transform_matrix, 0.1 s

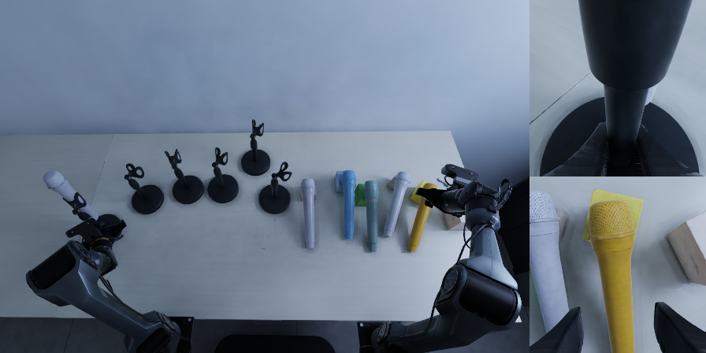R 366 -481 152, 34 -11 -93, -40 -92 -4, 51. L 319 594 40, 67 52 -53, 61 -79 -1, 16. Camera 4 1 967, 48 4 -87, 2 -100 -3
right matrix: 0.851 -0.401 0.339 0.366 -0.388 -0.915 -0.107 -0.481 0.353 -0.040 -0.935 0.152; gripper: 0.051
left matrix: 0.421 0.608 0.673 0.319 0.317 -0.794 0.519 0.594 0.850 -0.005 -0.527 0.040; gripper: 0.016

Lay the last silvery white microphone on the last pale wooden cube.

right gripper: 0.052
left matrix: 0.373 0.599 0.709 0.329 0.264 -0.801 0.538 0.598 0.889 -0.014 -0.457 0.083; gripper: 0.000
